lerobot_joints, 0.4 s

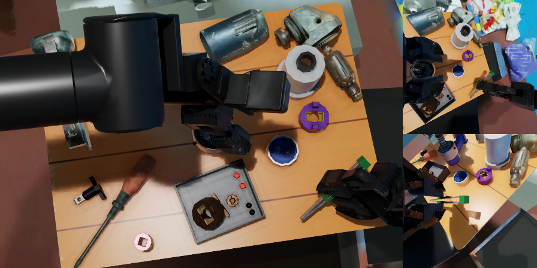R joints -5 -62 35 -114 -145 20 -54, 292 -180 68, 6 41 -91, -56 -74 -37, 15. L joints -80 32 -98 -107 49 49 -26, 385 -30 138, -2 -45 -89, -100 8 -1, 32. Camera 192 28 1016, 19 1 -98, 7 -100 0
{"right_j1.pos": -5.2, "right_j2.pos": -62.1, "right_j3.pos": 35.1, "right_j4.pos": -114.3, "right_j5.pos": -145.2, "right_j6.pos": 19.7, "right_j7.pos": -54.3, "right_grip.pos": 18, "left_j1.pos": -80.0, "left_j2.pos": 31.8, "left_j3.pos": -97.9, "left_j4.pos": -106.6, "left_j5.pos": 48.9, "left_j6.pos": 49.1, "left_j7.pos": -26.3, "left_grip.pos": 39}

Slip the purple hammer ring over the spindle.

{"right_j1.pos": 0.5, "right_j2.pos": -68.8, "right_j3.pos": 31.1, "right_j4.pos": -118.9, "right_j5.pos": -130.9, "right_j6.pos": 27.5, "right_j7.pos": -39.8, "right_grip.pos": 0, "left_j1.pos": -67.2, "left_j2.pos": 33.3, "left_j3.pos": -89.2, "left_j4.pos": -107.4, "left_j5.pos": 59.1, "left_j6.pos": 49.8, "left_j7.pos": -5.8, "left_grip.pos": 59}
